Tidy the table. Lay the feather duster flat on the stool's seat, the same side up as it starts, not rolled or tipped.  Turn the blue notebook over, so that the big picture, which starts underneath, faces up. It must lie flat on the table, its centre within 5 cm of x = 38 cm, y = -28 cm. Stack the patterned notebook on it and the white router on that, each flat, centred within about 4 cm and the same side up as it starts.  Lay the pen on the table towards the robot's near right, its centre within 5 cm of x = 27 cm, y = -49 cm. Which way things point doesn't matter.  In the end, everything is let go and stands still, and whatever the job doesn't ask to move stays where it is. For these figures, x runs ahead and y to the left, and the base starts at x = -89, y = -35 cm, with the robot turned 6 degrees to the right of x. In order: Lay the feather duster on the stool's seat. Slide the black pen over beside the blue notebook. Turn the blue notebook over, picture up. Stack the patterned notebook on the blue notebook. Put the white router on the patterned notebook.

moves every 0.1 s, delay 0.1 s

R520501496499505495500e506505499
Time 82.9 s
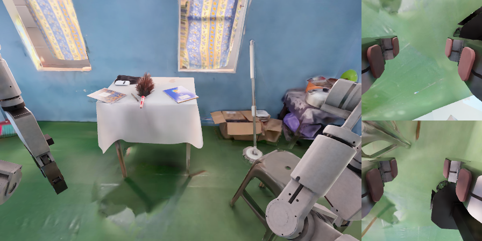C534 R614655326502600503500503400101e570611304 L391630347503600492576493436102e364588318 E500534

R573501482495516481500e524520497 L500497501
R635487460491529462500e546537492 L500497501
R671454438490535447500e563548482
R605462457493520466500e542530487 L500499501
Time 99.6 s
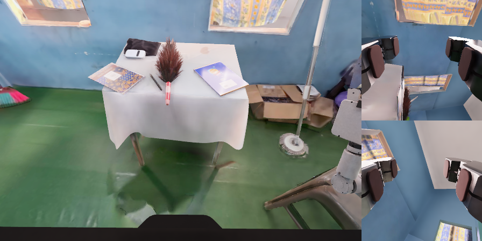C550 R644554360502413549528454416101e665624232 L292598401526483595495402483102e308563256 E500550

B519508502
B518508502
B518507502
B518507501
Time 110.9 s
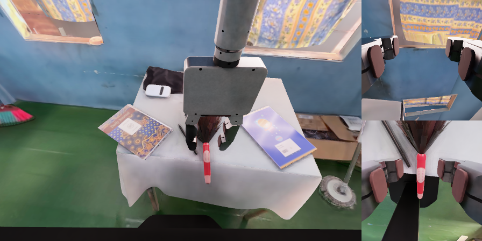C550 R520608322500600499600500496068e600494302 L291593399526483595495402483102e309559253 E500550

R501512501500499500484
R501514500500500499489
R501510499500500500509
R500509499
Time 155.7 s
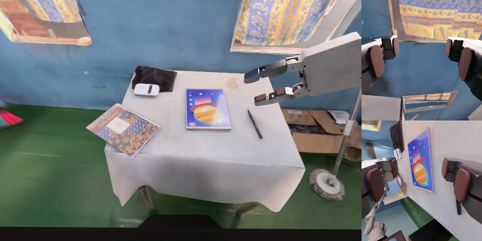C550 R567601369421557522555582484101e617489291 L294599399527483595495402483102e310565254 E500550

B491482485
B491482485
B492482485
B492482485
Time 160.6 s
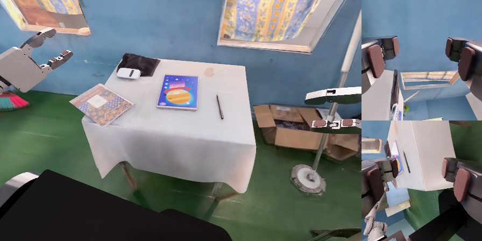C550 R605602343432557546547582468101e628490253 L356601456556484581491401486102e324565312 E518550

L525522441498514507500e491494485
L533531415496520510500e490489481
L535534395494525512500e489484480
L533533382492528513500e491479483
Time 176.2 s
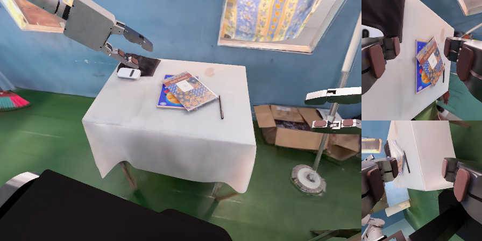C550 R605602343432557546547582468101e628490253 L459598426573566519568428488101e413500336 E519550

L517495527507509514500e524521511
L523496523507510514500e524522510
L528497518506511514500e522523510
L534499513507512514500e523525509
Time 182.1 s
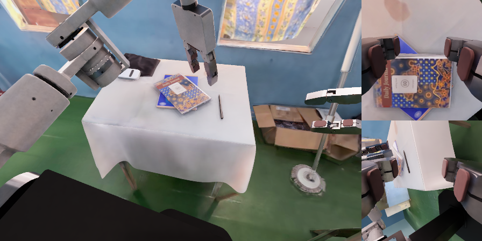C549 R608601342432557546547582468101e632488252 L528608405526595516555500416101e440545350 E519550

L483501509502505503500e493496502
L474502514502507505500e489492503
L466502517502508506500e486490503
L458501520502509506500e481491505
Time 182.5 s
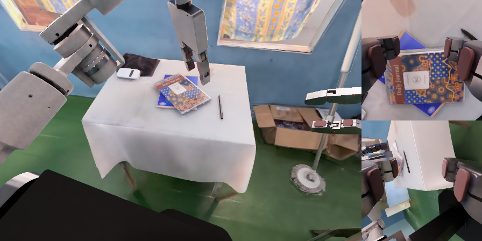C549 R608601342432557546547582468101e632488252 L520609409522596517547504412101e436543351 E519550

L452501522502510507500e478490505
L447502522502511507500e476489504
L443502521501512507500e473489504
L439502520500512507500e473488503
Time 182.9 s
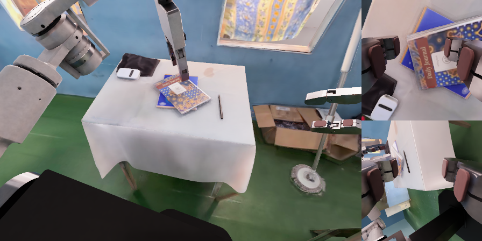C549 R608601342432557546547582468101e632488252 L499610417515598516530511405101e428538352 E519550

L438501518500512507500e473489502
L438502516499512506500e472490502
L442502512498512505500e473491501
L442502510498511504500e472491500
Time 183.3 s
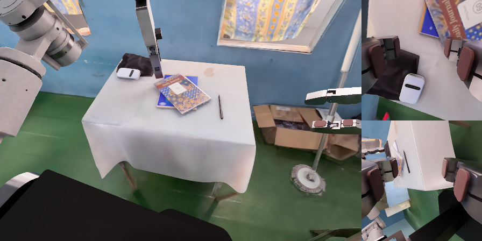C549 R608601342432557546547582468101e632488252 L474611424509599513509512401101e417534353 E519550

L445502507498511503500e471493500
L449502505498509502500e473494499
L455502503498508501500e477495499
L462502502498507501500e481496498
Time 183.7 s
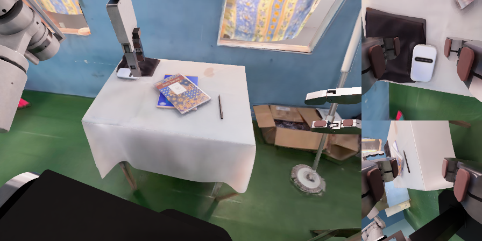C549 R608601342432557546547582468101e632488252 L452612427507599509492509401101e407531353 E519550

L470502501498506501500e487496498
L478502500499504500500e489497499
L488501500e491499499
L495500500e498500500
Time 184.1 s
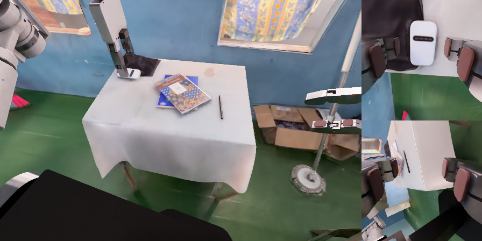C549 R608601342432557546547582468101e632488252 L441613427507600506484507401101e401529353 E519550

hold
hold
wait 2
L500506500500500500491
L501512500500500500491
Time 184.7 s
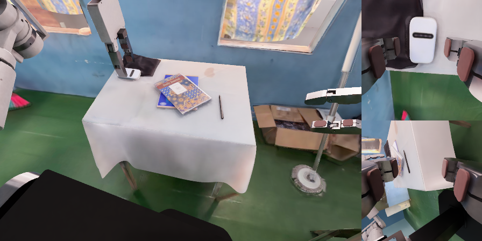C549 R608601342432557546547582468101e632488252 L440613427506600506484507402095e399530353 E519550

L501514500
L500515500
L500511500
L500508500499500501488e501504501
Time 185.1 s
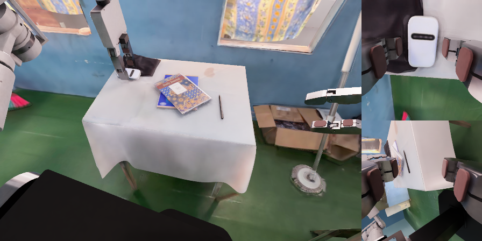C549 R608601342432557546547582468101e632488252 L441619427506600506484507402091e397532353 E519550

L500508500499500501487
L500506500500500500493
L500504499500500500491
L500504500500500500489
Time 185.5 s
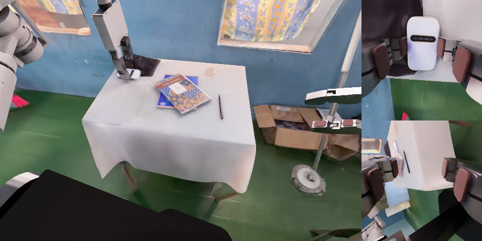C549 R608601342432557546547582468101e632488252 L441621427506600506484507402069e397533354 E519550

L500504500500500500491
L500505500500500500496
L500505500500500500492
L499505500500500500493
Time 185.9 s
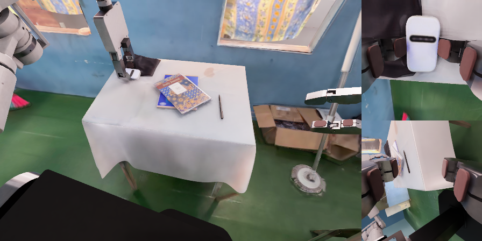C549 R608601342432557546547582468101e632488252 L441623427506600506483507402048e397534354 E519550

L499504500500500500490
L500502500500500500463
L500500500500499500473
L500500500500499500473
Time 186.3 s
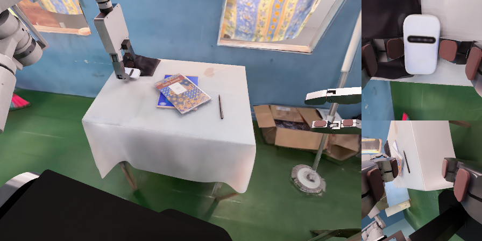C549 R608601342432557546547582468101e632488252 L441624427506600506484507402036e396535354 E519550

L500500500500500500473
hold
L500494500
L500489500
L500486500
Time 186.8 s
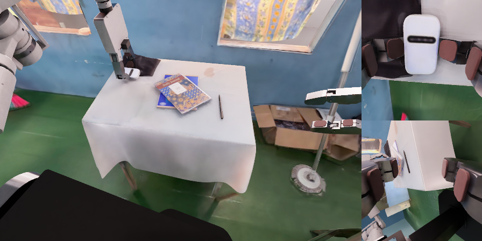C549 R608601342432557546547582468101e632488252 L441623427506600505484506401036e396534354 E519550

L500485500
L501490500
L501490500
L500487500
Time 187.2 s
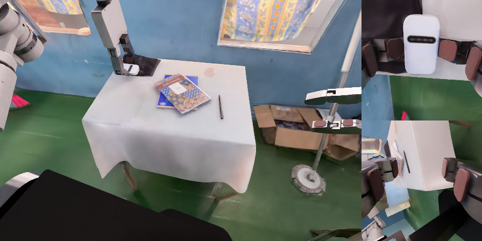C549 R608601342432557546547582468101e632488252 L441618427506600506484506401036e399532353 E519550

L500485501
L501486500
L501490500
L501496500
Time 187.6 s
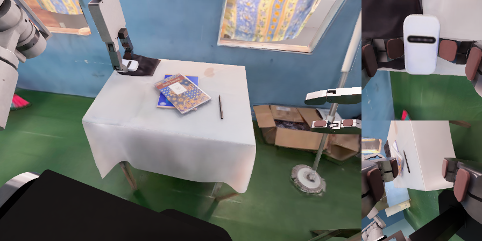C549 R608601342432557546547582468101e632488252 L441613427506600506484506401036e402529353 E519550

hold
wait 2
L510499498e505498500
L537497491499499499490e517494498
L568495480499497498490e532489495
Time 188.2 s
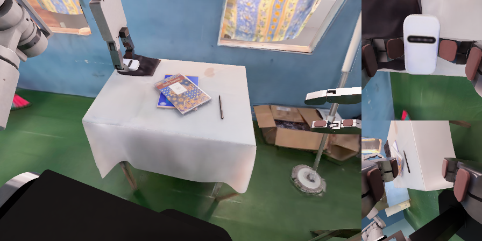C549 R608601343432557546547582468101e632488252 L445612426506600505485506401036e406528352 E519550

L589494468499496498490e541485492
L597496456497495498490e549484487
L594499449497494499490e553485484
L581502449497495500490e548488482
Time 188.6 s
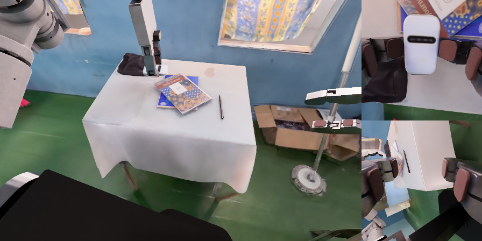C550 R605602343432557546547582468101e628490253 L479612411510600502493503400036e419524349 E519550

L561504456497496501490e540491483
L536504473499497501490e525496489
L514502489e508498496
L502500498
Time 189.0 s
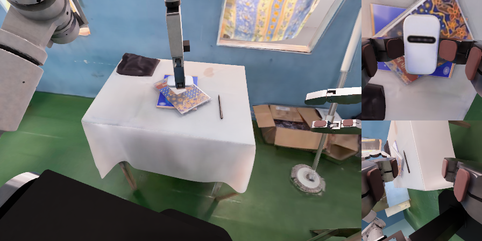C549 R608601342432557546547582468101e632488252 L504612395509600499499499400036e436519343 E519550

hold
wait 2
L500506500
L500512500
L499514499
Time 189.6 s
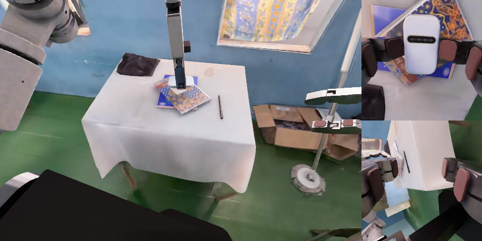C549 R608601342432557546547582468101e632488252 L504613395509600500499500400036e435519343 E519550

L499514499
L499513500
L499513500
L499507500500500501514
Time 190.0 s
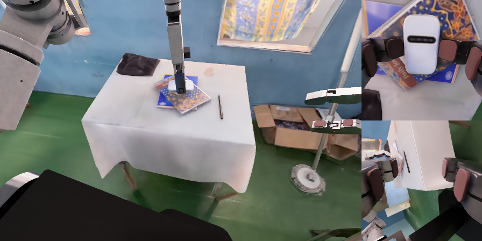C549 R608601342432557546547582468101e632488252 L504618395510600500499500400036e433520345 E519550

L499501499500500501509
L500497500500500500529
L500496500500500500529
L501495500500500500525
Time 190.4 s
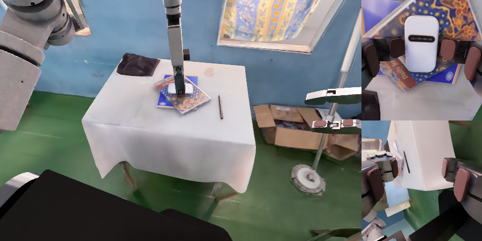C549 R608601342432557546547582468101e632488252 L503619395509600500499500400056e433521345 E519550

L500494500500501500517
L500491500500500500532
L500487500500500500525
L500486500500500500508
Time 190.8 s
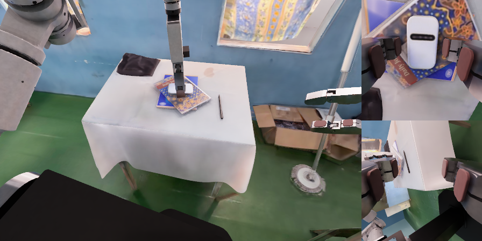C549 R608601342432557546547582468101e632488252 L503616395508600500499500400097e434520344 E519550

L501486500
L501486500
L501486500
L501486500
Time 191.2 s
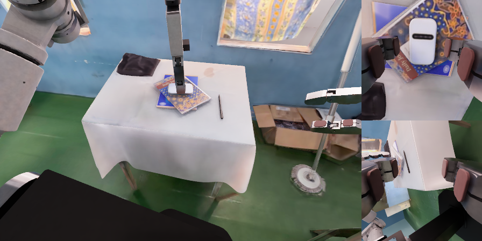C549 R608601342432557546547582468101e632488252 L503610395508600500499500400100e438519342 E519550

L501485500
L501486500
L501486500
L501489500
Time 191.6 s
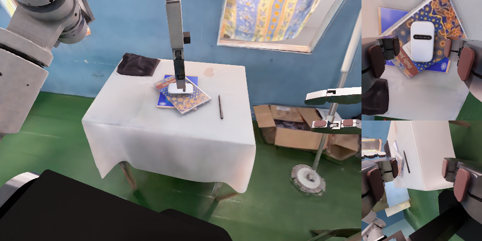C549 R608601342432557546547582468101e632488252 L503604395508600500499500400101e443519339 E519550

L501490500
L500488500
L501487500
L501486500
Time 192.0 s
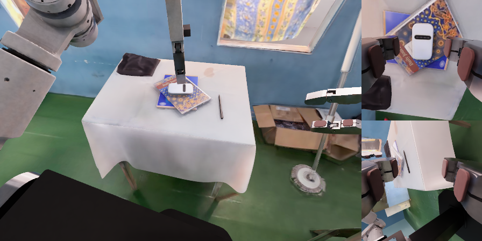C549 R608601342432557546547582468101e632488253 L503598395509600500499500400101e450519336 E519550

L500484500
L500489500
L500494500
R500504500
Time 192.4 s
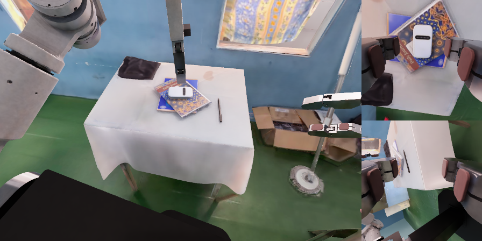C550 R609605343432557546547582467101e634490255 L505598397509600500499500400101e453520337 E519550

R500504500
R500503500
hold
hold
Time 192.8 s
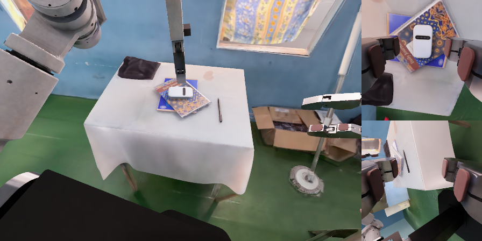C550 R609605343432557546547582467101e634490255 L505598397509600500499500400101e453520337 E519550

hold
hold
hold
hold
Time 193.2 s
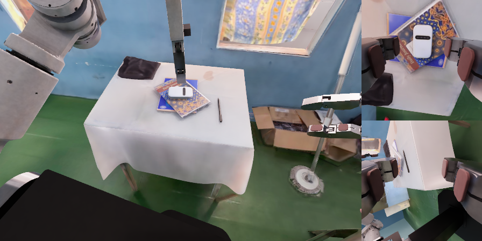C550 R609605343432557546547582468101e634490255 L505598397509600500499500400101e453520337 E519550

hold
hold
hold
hold
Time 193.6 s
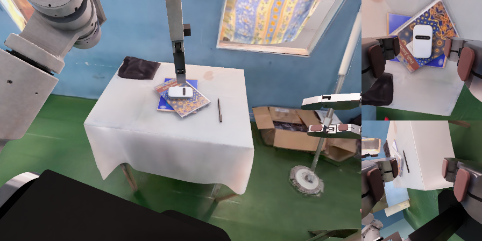C550 R609605343432557546547582468101e634490255 L505598397509600500499500400101e453520337 E519550

hold
hold
hold
hold
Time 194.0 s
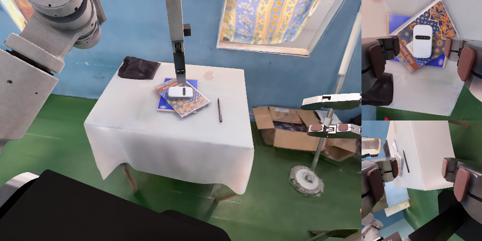C550 R609605343432557546547582468101e634490255 L505598397509600500499500400101e453520337 E519550

done
